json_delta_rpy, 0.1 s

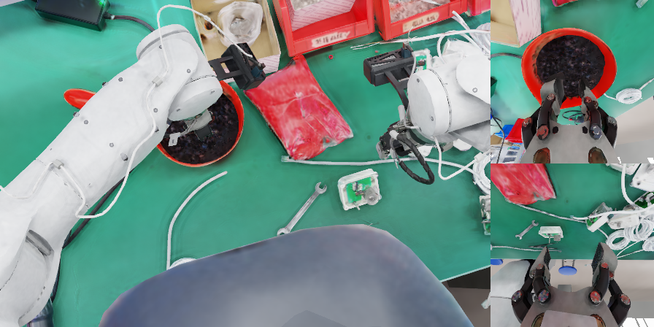R 298 -313 137, 0 -1 -100, 1 -100 1, 83. L 442 -11 92, 1 -2 -100, -98 -22 -1, 24. Camera 176 -13 1042, 18 -5 -98, -29 -96 0

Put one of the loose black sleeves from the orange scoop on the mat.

{"right": {"rotation": {"roll": 0.0, "pitch": 0.0, "yaw": 0.2}, "grip": 0.70}, "left": {"position": {"x": -0.1, "y": -0.2, "z": -1.2}, "rotation": {"roll": 0.3, "pitch": 0.2, "yaw": -0.2}}}
